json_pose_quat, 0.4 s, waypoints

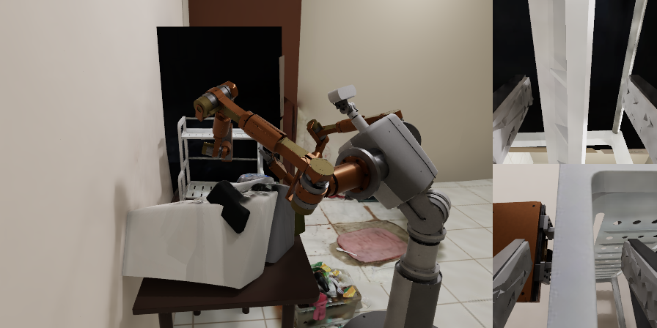R 781 -72 242, 54 42 73, 64 -77 -3, 43. L 908 16 311, 59 -81 -4, 1 -4 100, 42. Base. Camera -166 1291 779, 57 -75 -34, -80 -61 0
{"right": {"position": [0.781, -0.072, 0.242], "rotation": [0.323, -0.352, -0.113, -0.871], "gripper": 0.043}, "left": {"position": [0.908, 0.016, 0.311], "rotation": [0.659, 0.685, 0.219, 0.220], "gripper": 0.042}, "base": [0.000, 0.000, 0.000]}

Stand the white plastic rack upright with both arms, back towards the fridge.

{"right": {"position": [0.780, -0.073, 0.242], "rotation": [0.322, -0.352, -0.113, -0.871], "gripper": 0.075}, "left": {"position": [0.902, 0.016, 0.311], "rotation": [0.658, 0.685, 0.225, 0.218], "gripper": 0.075}}
